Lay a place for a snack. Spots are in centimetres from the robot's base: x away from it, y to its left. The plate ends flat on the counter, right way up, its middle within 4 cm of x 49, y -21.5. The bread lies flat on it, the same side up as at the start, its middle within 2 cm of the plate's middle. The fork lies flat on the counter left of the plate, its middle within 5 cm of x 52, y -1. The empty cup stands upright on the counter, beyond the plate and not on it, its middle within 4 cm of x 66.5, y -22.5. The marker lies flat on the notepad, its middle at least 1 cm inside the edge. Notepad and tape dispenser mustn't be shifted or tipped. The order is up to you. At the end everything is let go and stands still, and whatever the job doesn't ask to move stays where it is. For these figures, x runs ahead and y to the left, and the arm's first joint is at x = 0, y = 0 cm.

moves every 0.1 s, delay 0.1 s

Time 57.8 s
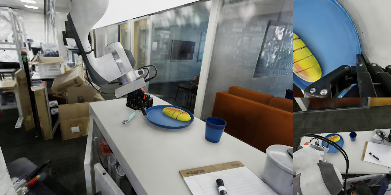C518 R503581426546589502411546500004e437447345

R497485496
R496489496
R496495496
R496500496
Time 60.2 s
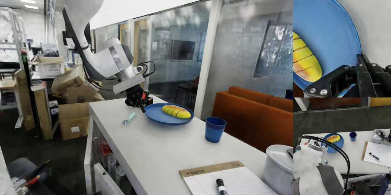C518 R502577425546589501411546500004e436445342

R495501464500524500496
R491501455499528499496
R489499451499529499496
R488496451499528499496
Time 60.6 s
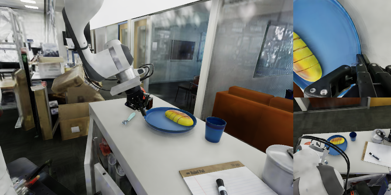C518 R502579417545589490414546521004e435445342

R489493459499522499496
R490495464499517499496
R490498469499514499496
R491501471499512499496
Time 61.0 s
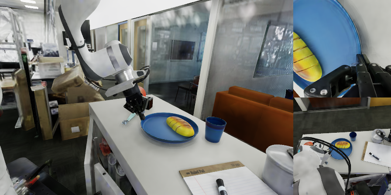C518 R501580408542589482419546537004e434444340

R491501474499510499496
R492500477499508499496
R493500482499506500496
R494501486499504499496
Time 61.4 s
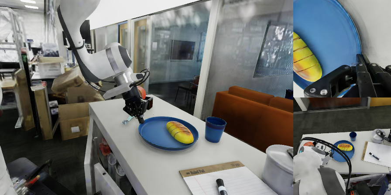C518 R500582404541589480422546542004e434444340

R494503488499504499496
R494505488499503500496
R495505489
R495504490
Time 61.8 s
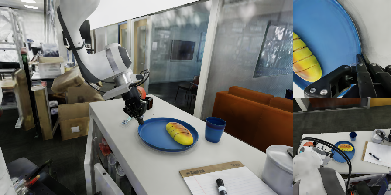C518 R500582404541589479422546543004e434444340

R495504491499502499520
R495504491499502499520
R495504491499502500518
R496503491499502500509
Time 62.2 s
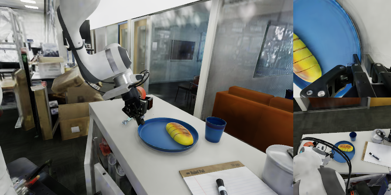C518 R499583403541589479423546544024e434444340

R497502492
R498501494
R499499497
R500498498
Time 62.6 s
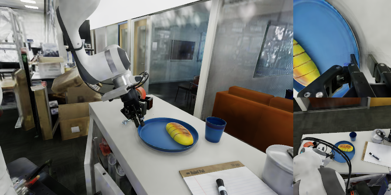C518 R498584402540589478423546545024e434444340

R501497499
R501497499
R501497499
R501497499
R501498500
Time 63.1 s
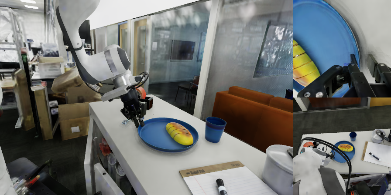C518 R499584401540589478423546545024e434444340

hold
hold
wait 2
R495489503
R490478505
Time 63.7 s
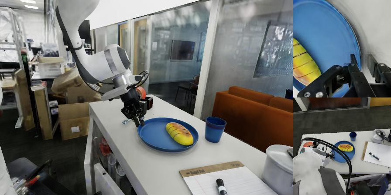C518 R499583401541589478423546545024e434443338

R490464506501494503500
R491454506503489506500
R506459499504484510540
R520467491505481513540
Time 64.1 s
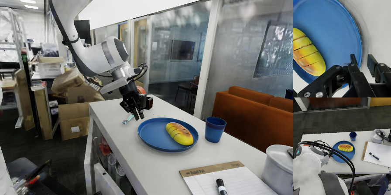C518 R498572404541590482419544538027e431441333

R521482489504485511540
R529493489505485512540
R532501491505483512540
R528504496505485511533
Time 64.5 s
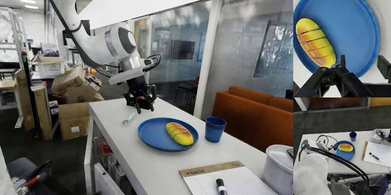C518 R506566399533594489410535526065e430438325

R534504495504484511523
R538505496504482511513
R536505500504484510500
R544505500504483510500
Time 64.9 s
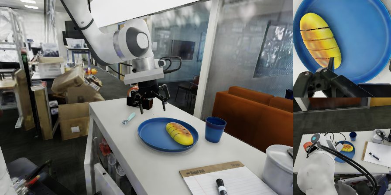C518 R514566394523597496403524511088e432439325

R549505500503482510500
R545506502502484509500
R545508500501485509500
R541509501500486509500
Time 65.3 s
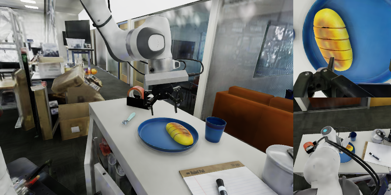C518 R524566392515599500401515496088e437440327

R538510502500486509500
R532509504500489507500
R527512506501491506500
R521514507501492506500
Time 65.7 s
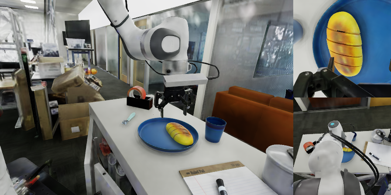C518 R532567389508600500402508484088e442443330

R518516508501493505500
R516515508501494505500
R515514508501495504500
R515513508502495504500
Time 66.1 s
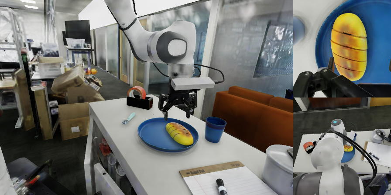C518 R535570389504600499403504478088e446445333

R515513507502495504500
R514512507502496504500
R512510507502497504500
R510508508502498503500
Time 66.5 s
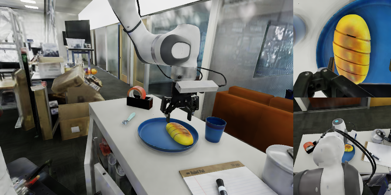C518 R536572388502600499404502474088e448446334

R509506509503499502500
R508505509503500502500
R508505509503500502500
R508505508
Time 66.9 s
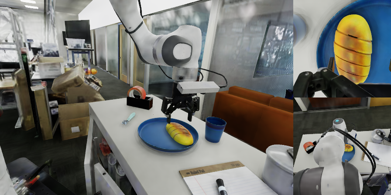C518 R537573389501600499404501473088e449447335

R508505506
R506504504
R503503503
hold
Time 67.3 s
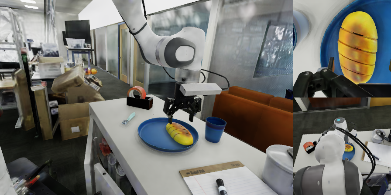C518 R539574390500600501404500473088e451448336

hold
R498498500
R498498499
R498498498
R498498498
R498498498
R498498498
R498498498
R498498498
R498498498
R498499498
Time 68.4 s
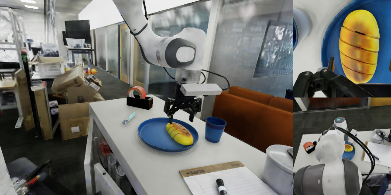C518 R539574391500600501404500473088e451448336

R498500498
R499501498
R499501499
hold
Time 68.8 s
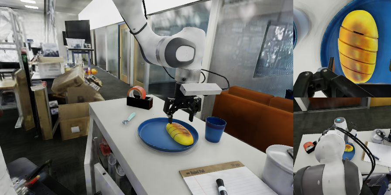C518 R538574391499600501404500473088e451448336

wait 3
R502510501500498499500
R502520501500496499500
R502525501500496499500
R504529502500496499500
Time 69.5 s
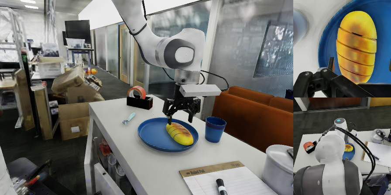C518 R537576390499600501404500472088e451449337

R505528504
R505526505
R505524506
R505522506
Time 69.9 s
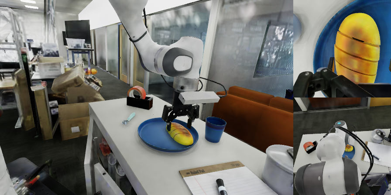C518 R537582389499600500405499470088e453450338

R505518507
R505513507
R505510507
R505507506
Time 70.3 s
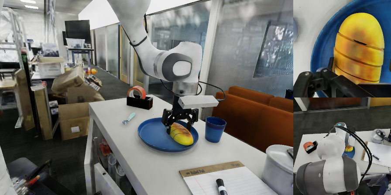C518 R537585389500600499405499470088e454451339

R505507506
R505507506502499499460
R505507506502499499460
R504506505501500500460
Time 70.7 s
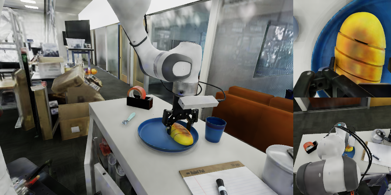C518 R538585390500600500405501469076e455451339

R502506504500500500460
R502507503500500500460
R502506503500500500460
R502506503500500500460
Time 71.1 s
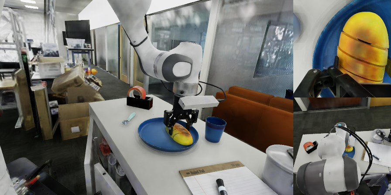C518 R538585390500600501405501469074e455451339

R502506503
R502506503
R502506503
R502506503
R502499503
R502491503
R502491503
R502492502
R501492502
R501492501
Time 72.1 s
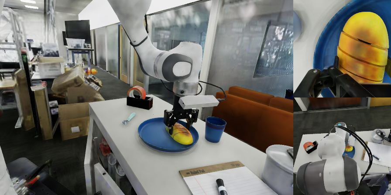C518 R538585391501600501405501469074e455451339

R501492501
R501492501
R500493500
R499494499
R498496498
R498497498
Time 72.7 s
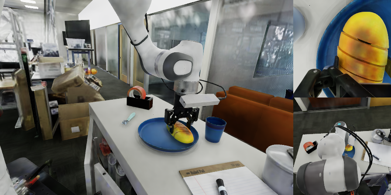C518 R539583391501600501405501469074e455451339

R498497498
R499498498
hold
hold
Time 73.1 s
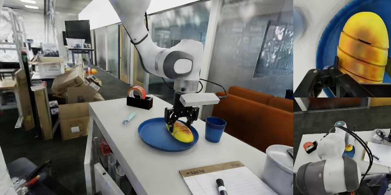C518 R539583391500600501405501469074e454451339

hold
R500501498
R500501498
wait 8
R488500499
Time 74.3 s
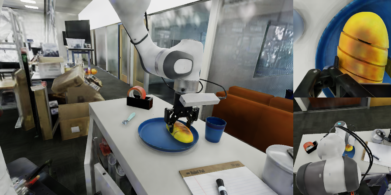C518 R539583391500600501405500470074e454451339

R478500499
R475500499
R474499500
R477499501
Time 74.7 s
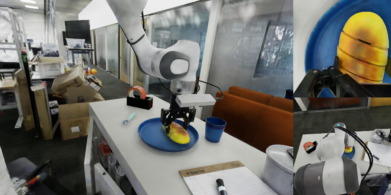C518 R533584390499600500405499470074e452449338

R479499500
R482500501
R485500501
R490499502
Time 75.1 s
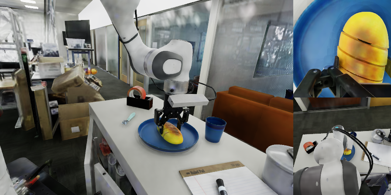C518 R527584389499600500405499470074e449448337

R494502503
R497504504
R499507504
R500508505
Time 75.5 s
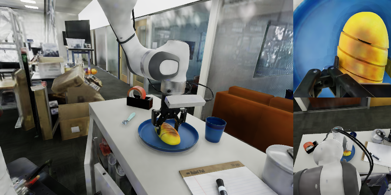C518 R526585388499600500405499470074e449447336

R501507505
R501506505
R501506505501500499515
R501506505501500499515
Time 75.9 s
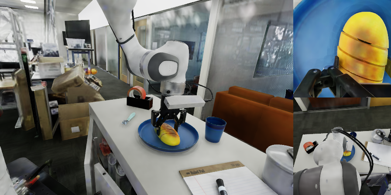C518 R526585388499600500405499470074e449447336

R501506505501500499515
R501505505501500499508
R501505505
R502504504
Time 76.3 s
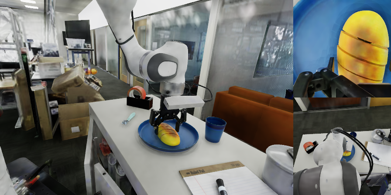C518 R525586389500600501405500469088e449447336

R502503502
R502501501
R502500501
R502499501
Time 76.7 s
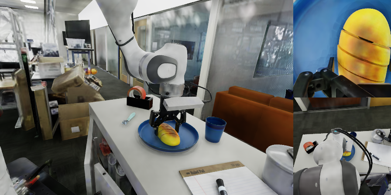C518 R525587389500600501405501469088e449447337

R502499501
R501499501
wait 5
R500488500
R500476500
R501464499
R502455497
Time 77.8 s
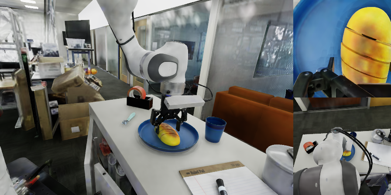C518 R527583391501600501405501470088e448447336

R510450494500504499460
R518448492500508498460
R527454490500510497460
R534461488499510496463
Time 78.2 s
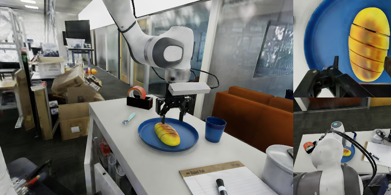C518 R532570391503600504403503476065e446445333

R540472488498510496473
R543480488498510496483
R532489490497507497493
R533496491497507498500
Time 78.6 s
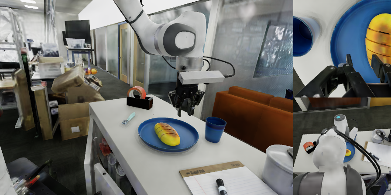C518 R544562389507600505401508487038e447445332

R532500493496507498500
R533501493497506498500
R529501493497505498500
R525501493497504498500
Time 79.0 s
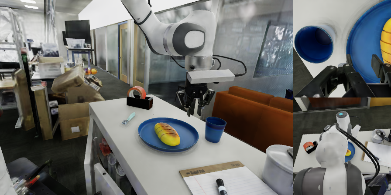C518 R552562388510599504401510493038e450447334

R521500494497504499500
R518500495497503499500
R516499495497503499500
R514500495497502499500
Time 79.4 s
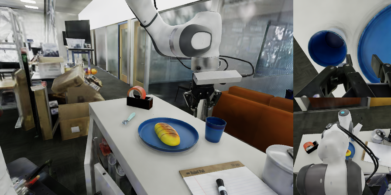C518 R558562388512599504401512497038e453449335

R513499494497502500500
R512499494497502500500
R512499494497502500500
R508499494497501500500
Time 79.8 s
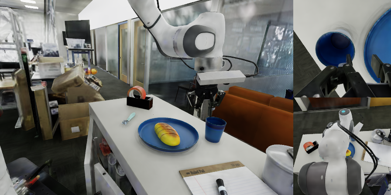C518 R561562388512599503401513499038e455450336

R505500494
R502499495
R501499495
R501499494
